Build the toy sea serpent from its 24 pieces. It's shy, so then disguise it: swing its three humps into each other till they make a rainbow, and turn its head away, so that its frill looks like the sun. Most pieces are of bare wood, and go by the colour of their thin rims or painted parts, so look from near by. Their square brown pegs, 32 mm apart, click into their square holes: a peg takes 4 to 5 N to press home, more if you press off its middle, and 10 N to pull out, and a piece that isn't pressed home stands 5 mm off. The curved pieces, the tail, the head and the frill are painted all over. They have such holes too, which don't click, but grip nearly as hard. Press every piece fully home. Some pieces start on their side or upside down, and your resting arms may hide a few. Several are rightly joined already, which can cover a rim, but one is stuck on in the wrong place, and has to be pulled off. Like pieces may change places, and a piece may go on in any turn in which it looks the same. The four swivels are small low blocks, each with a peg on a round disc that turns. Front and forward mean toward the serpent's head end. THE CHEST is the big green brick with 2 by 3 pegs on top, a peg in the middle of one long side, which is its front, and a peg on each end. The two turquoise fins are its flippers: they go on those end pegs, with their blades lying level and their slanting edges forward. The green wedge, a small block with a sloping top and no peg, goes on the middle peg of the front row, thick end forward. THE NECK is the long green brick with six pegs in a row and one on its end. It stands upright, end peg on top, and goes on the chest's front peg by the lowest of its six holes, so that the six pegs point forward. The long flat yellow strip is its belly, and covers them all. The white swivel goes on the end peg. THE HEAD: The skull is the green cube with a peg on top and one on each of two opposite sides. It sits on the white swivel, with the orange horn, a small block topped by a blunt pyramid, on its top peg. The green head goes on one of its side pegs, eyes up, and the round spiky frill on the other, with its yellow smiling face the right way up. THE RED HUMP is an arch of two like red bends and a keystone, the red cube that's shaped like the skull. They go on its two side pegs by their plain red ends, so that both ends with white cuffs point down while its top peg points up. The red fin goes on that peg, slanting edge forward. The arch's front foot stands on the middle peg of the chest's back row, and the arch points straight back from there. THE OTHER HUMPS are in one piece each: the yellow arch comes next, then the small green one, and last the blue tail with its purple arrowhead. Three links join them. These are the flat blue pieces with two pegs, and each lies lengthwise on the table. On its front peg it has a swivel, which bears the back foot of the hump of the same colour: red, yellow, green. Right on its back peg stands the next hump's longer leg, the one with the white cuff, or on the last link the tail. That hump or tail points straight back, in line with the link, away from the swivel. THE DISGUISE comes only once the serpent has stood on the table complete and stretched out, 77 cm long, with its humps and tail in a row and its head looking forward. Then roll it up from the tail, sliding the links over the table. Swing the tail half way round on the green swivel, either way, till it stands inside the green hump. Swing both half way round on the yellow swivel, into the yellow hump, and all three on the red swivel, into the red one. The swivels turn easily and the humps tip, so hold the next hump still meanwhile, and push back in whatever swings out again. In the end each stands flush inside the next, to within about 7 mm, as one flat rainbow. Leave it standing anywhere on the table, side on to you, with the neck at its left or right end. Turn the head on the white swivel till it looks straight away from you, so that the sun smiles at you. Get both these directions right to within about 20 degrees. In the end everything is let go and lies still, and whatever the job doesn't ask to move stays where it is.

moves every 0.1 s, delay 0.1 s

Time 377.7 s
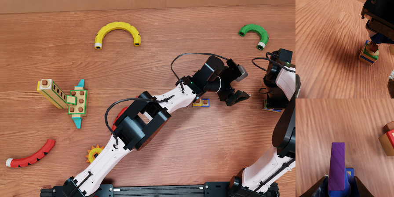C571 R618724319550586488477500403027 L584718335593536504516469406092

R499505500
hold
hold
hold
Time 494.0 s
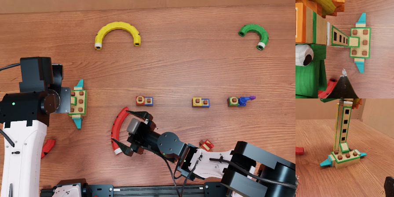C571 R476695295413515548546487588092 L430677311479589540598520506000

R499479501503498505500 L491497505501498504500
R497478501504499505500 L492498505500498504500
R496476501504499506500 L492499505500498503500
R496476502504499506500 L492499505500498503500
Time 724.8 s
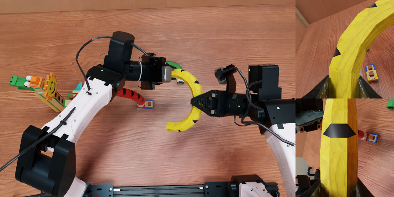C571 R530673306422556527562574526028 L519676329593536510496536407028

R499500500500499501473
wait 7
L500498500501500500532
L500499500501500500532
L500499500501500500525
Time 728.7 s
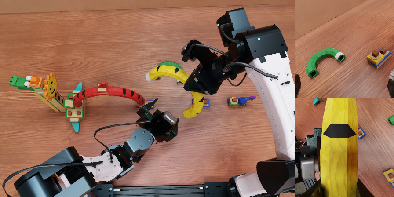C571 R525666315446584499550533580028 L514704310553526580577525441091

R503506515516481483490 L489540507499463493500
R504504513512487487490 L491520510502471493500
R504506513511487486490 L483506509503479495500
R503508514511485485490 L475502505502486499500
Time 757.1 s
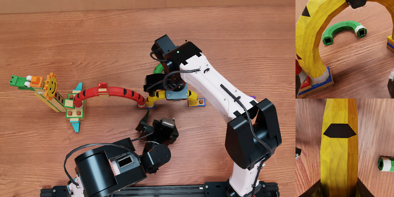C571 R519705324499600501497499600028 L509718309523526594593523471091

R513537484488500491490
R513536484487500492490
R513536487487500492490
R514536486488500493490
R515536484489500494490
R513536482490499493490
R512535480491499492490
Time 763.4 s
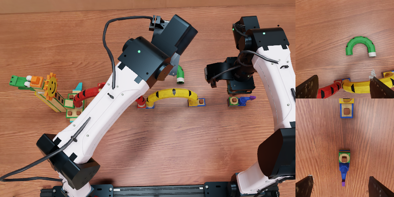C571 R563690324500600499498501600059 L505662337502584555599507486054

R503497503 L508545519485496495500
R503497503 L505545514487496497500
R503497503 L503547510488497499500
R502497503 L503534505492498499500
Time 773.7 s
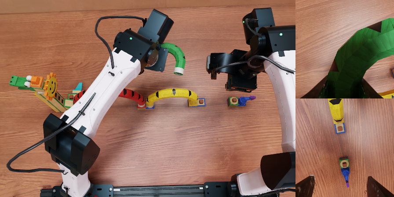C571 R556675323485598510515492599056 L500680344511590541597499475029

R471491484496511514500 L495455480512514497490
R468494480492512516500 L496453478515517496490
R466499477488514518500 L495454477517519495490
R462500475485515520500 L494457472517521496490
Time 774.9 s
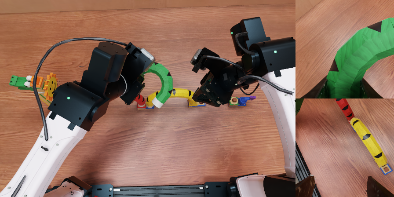C571 R531664309445584502551531580056 L491659321542570557572513431029

R468502479480509515500 L495494475516519496490
R466503479479509515500 L494506472516520496490
R467504479478509515500 L497514473516521496490
R473505481480508512500 L499515478512519497490
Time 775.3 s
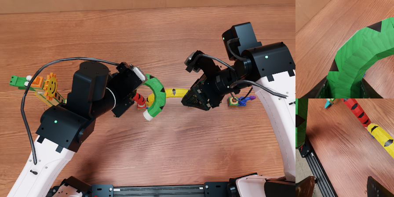C571 R523664306436577497552547571056 L488662315552561560562521425029

R473510482481506510500 L501518480510517497490
R472513483482505509500 L503520484511515497490
R473516483483504508500 L502522484510514497490
R479514484484503506500 L502514487508512497490
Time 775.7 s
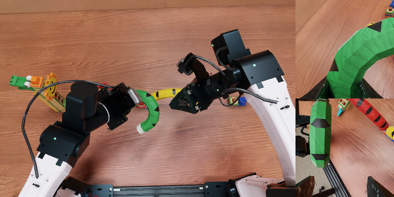C571 R515665303428569493551560561056 L486674309560556557552527419029

R482515485487502504500 L503509492507509497490
R483515488491500503500 L505504495506507496490
R484517488493500501500 L504505496505505497490
R487517488493499500500 L504503498504504497490
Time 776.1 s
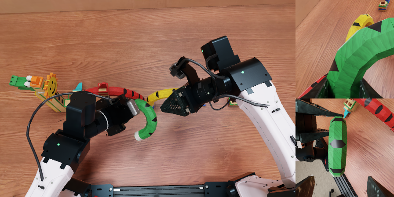C571 R509668301424565491550566556056 L486683307565554554546530416029

R490516489494499500500 L503499499504503497490
R492515490495499500500 L503497499504503497490
R492514491495499500500 L503497500504503497490
R494512490495499499500 L503493500504502497490
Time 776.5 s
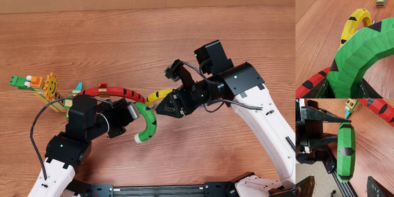C571 R507670300424564490550568554056 L486687306565553554544530416029

R495514493494499498500 L503492501503502497490
R496516495494498498500 L503492502502502497490
R496517496494498498500 L503492503501502497490
R496517496495498498500 L504492503501502497490
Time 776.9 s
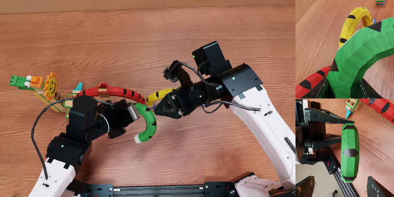C571 R506670300424564490550568553056 L486688306565553553544530416029

R496517496495498498500 L504490502502502497490
R497517496495498498500 L504489502503502497490
R497517496494498498500 L504488502503502497490
R497517496494498498500 L504488502503502497490
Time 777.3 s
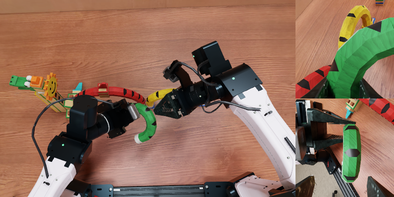C571 R506670300424564490550568553055 L486688306565554553544530415029

R497517496494498498500 L503489502503502497490
R497517496495498498500 L503489502503502497490
R497517496495498498500 L503489502502502497490
R497515496495498498500 L504489501502502497490
R498512496496498499500 L504489502502501497490
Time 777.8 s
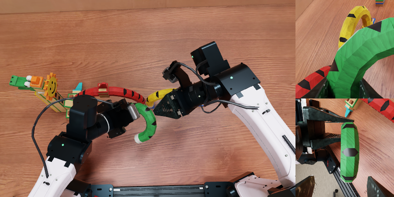C571 R506672300424564488550569552055 L486688306566554553544530415029

R498511496496498499500 L504489502502501497490
R498511496497498499500 L504489502503502498490
R498511496497498499500 L503489502503502498490
R498511496497498499500 L504489502503501497490
R498511496497498499500 L504489502502501497490
R498511496497498499500 L503489501502501497490
R498509497497499499500 L503489501502501498490
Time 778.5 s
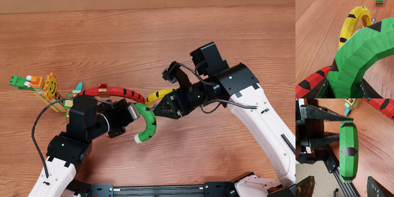C571 R506673300425565487551569551055 L486688306566554553544530415029

R498505498 L503489501502501498490
R499502499 L503489501502501497490
L503489501502501497490
L503489501502501498490
R496507499499499501500 L502495501501501499490
R492514498497499501500 L500500500500500500490
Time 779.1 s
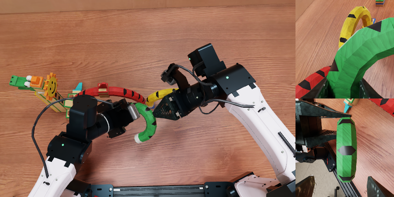C571 R505675299425565486551570551055 L486688306566554553544530415029

R489518496496498501500
R489518496495499501500
R488515496496500501500 L501495501
R488512495496501500500 L502495501
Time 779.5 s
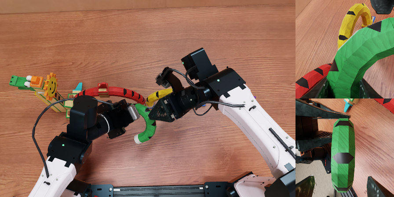C571 R501681299424563484548571552055 L486689306565555553544530415029

R489509495496501500500 L502495501
R493507496497501499500 L502495501
R495506498497502499500 L502495501
R495506498 L502495501
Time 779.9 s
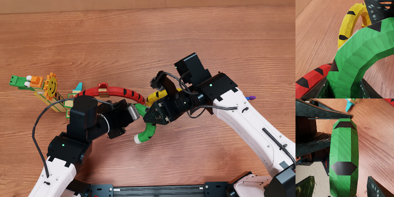C571 R498683298424562482547572551055 L486689306565555553544530415029

R495507498 L501495501
R497506498 L501495501
R497505499 L502495501
R497505500 L502495501
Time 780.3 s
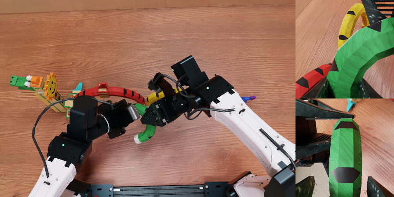C571 R496684297424562482547573550055 L486689306565555553544530415029

R498504501 L501495501
R500503501500501498500 L501495501
R501502502 L502495501
R501502502 L502495501
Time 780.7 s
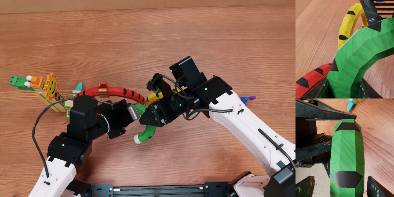C571 R496684297424562482547573550055 L486689306565555553544530415029

R501501502 L501495501
R501502502 L501495502
R501501502 L501495501
R501501502 L502495501
R501501502 L502495501
R501502502 L501495501
R501501502 L501495501
L502495501
L502495501
L501495501
L501495501
R499503501501501497500 L501497501
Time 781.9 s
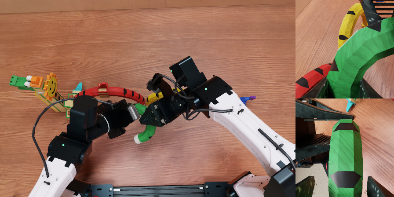C571 R496685297424562482548572550055 L486689306565555553544530415029

R498506500503501495500 L501500500500500500490
R499505500502501496500
R500503501501501497500
R501501502
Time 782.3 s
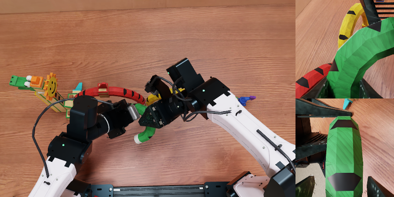C571 R495686296426565483550570552055 L486690306565555553544530415029

hold
hold
hold
R499499501500501500460
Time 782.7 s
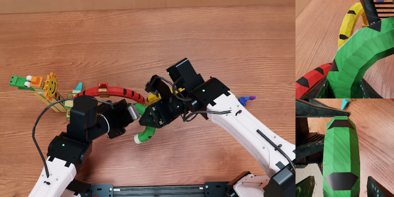C571 R496687297427566484551569552055 L486690306565555553544530415029

R499499501500501500460
R499499501500500501465
R499498500500500501473
R499498500500500501473
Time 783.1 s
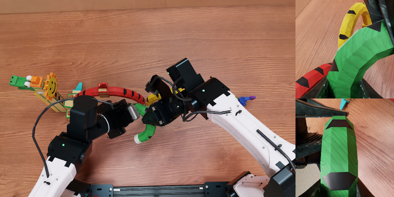C571 R496687297427567484552569551028 L486690306565555553544530415029

R499498500500500501473
R499498500
R499498500
R499498500
R499498500
R499498500
R499498500
R499498500
R499498500
hold
R499498500
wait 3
L500500500500500500532
L500500500500500500532
L500500500500500500525
hold
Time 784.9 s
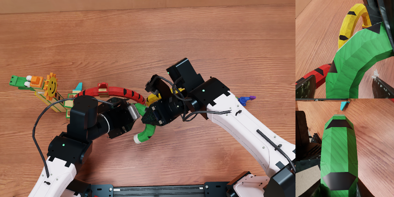C571 R495687297427566484552569550028 L486689306565554553545529415060

hold
hold
L493487497503501500500
L488473494505501500500
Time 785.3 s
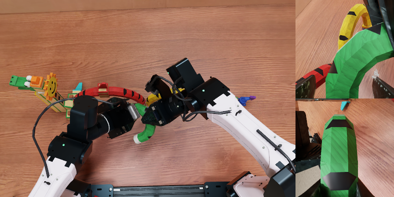C571 R495687297427566484552569550028 L486690306565555553545528415060

L486461493508501499500
L482452492511502499500
L477456487508503500500
L479463486507503500500
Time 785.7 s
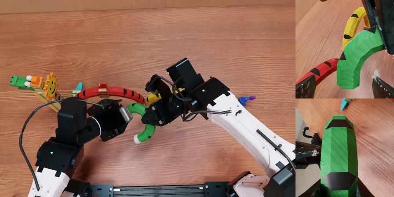C571 R495687297427566484552569550028 L478681302563555555548529417060

L477464489507505501532
L473465489506505501532
L474467492506506501515
R503487503501503500490 L478472495509508501500
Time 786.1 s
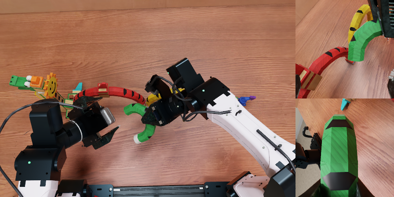C571 R495687297427566484551569551028 L468673298561556556550528418091

R507473506501507500490 L478481496508509502500
R509461509502510501490 L476486496509508502500
R511453512503512502490 L475485497510508502500
R516458513501515500490 L475496497510508502500
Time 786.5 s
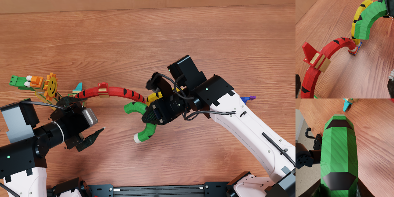C571 R496680297426566486553569549028 L460672296561558554550525417091

R519466513497517498490 L475507497510508502500
R522473512495518496490 L475516496509508502500
R517480510496515497490 L483513497509507502500
R521479512496518496490 L506511498508505499500
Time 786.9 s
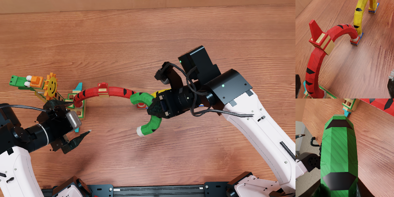C571 R501670299426567494560570539028 L449677296562558553548525416091

R526477512493521495490 L526510499506502495500
R531476515492525494490 L539510499502497490500
R532477516493527494490 L544510497495493485500
R532483516492528493490 L545513496488490481500
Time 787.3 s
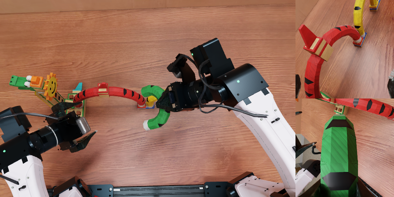C571 R507665302429571500569569523028 L456681297563553557543538418091

R533487515491528493490 L542518497483488479500
R525492512494521495490 L525517496482488483500
R525495513494521494490 L522520498481487484500
R527497513492523494490 L527520502485488487500
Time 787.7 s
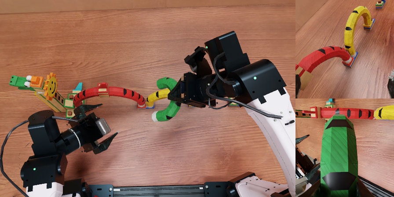C571 R515662305435576508576565499028 L471683297568545558552527419091

R523496512494519495490 L520518500487490490500
R524500513493520494490 L518521502485487491500
R526504514491522493490 L522521506488486491500
R523505514493519494490 L517520504489489493500
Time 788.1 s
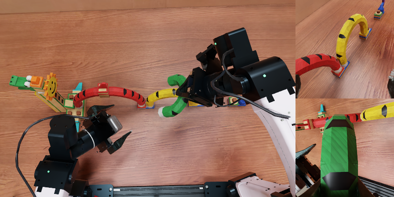C571 R520660307440579513577561484028 L480686297571541557556518419091

R525508516491521493490 L515525505487487494500
R527510516489523492490 L520525509489486493500
R524509515491520493490 L516523506491489495500
R526508515492521493490 L515527507489487496500
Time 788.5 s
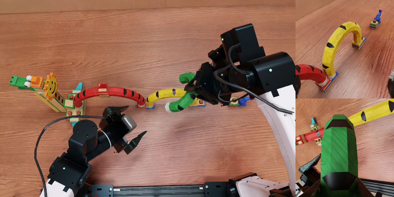C571 R526662310447583515576555466028 L491690298572539558560507420091

R529507514491523492490 L520524509491487495500
R525505512493519493490 L515518506493489496500
R526507513492521493490 L514524507491488497500
R529508514491523493490 L520520509493487494500
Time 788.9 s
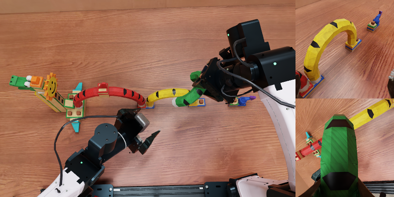C571 R532663313454587517571548449028 L500696299571538560566496425091

R526508512492520493490 L515518508494490496500
R527509513492521493490 L514520508493489497500
R529511512491522492490 L521514510495489494500
R526509511493520493490 L519513508496491496500
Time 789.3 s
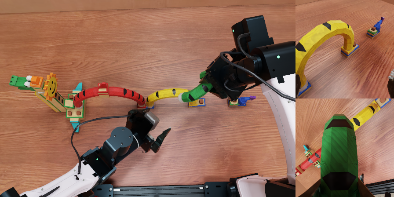C571 R537665315460590517564541435028 L508699300570536562569489428091

R528512511493520492490 L522508512496490494500
R530513512492522492490 L530496517499490491500
R528513511492520493490 L529495516499491491500
R526516509492519493490 L525501514498491493500
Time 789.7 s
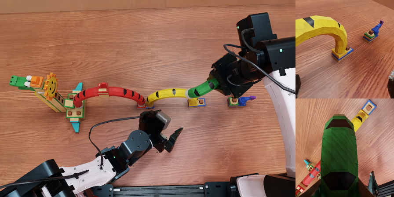C571 R544668318468593517553532421028 L519703302569533564571480433091

R524517506492517493490 L524506512498491493500
R525519505491517493490 L527509511497491493500
R525523504490517492490 L527511510496491494500
R526527503489517492490 L527510511497491493500
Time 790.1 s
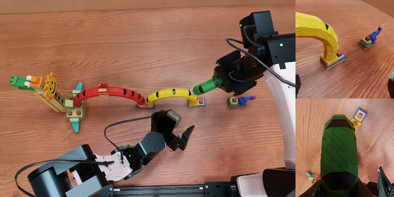C571 R548671320473595515544526414028 L528707303568531567573473438091

R526530501489517492490 L527508511497491492500
R526533499488517492490 L527510510497491493500
R526535499488517492490 L527511510497491493500
R529540501488520491490 L512510507497492497500
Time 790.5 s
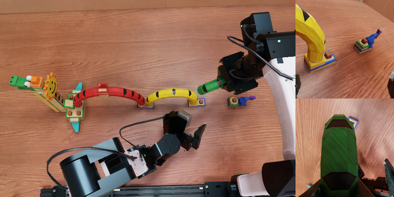C571 R552677321478597511534518408028 L539711304566528569574465443091

R533545503487523490490 L496511503498494501500
R530541501488520491490 L489507502499495502500
R528543500488519491490 L490508502499497503500
R525542499490517492490 L492507501500498503500
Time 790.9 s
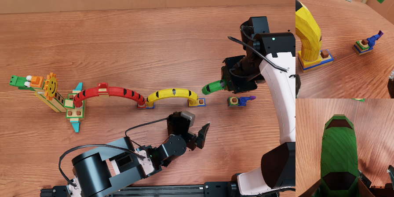C571 R557686324484598507521510403028 L539713305564529571576463446091

R524543497490516492490 L493505501500498503500
R523539494490514492490 L494505502500498503500
R519534493492510493490 L494505502500498502500
R516530493494508494490 L494504502500498502500
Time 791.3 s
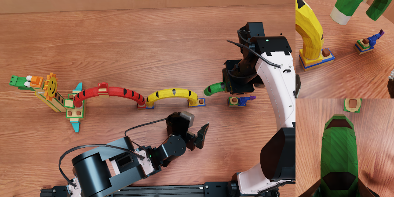C571 R561696325487599504510505401028 L539713304564529571576463447091

R514527492494506495490 L494505502500498503500
R513524491494506495490 L494505502501498503500
R513523491494505495490 L494504502501498503500
R513522491494505495490 L494505502500498503500
